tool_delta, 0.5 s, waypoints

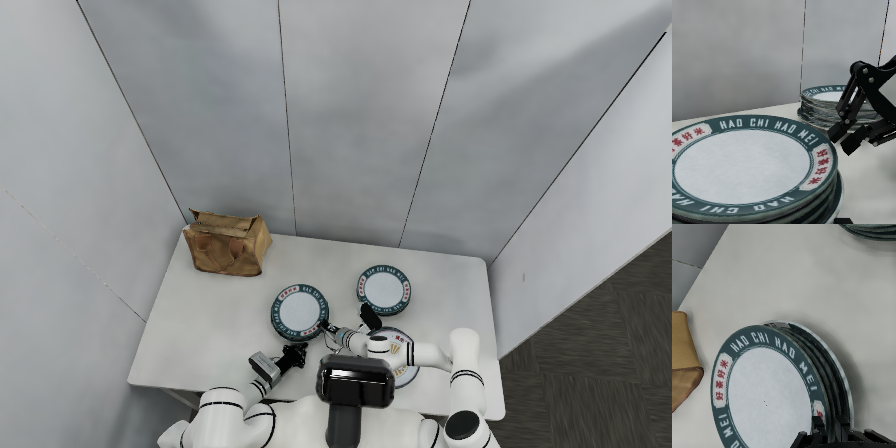R -23 1300 440, -46 77 45, 59 64 -49, 15. L -80 1352 395, 61 35 71, 76 0 -65, 0. Camera 1387, 1 84 54, 100 -2 0

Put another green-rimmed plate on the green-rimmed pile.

R497499518501500500485 L500500500500500500500
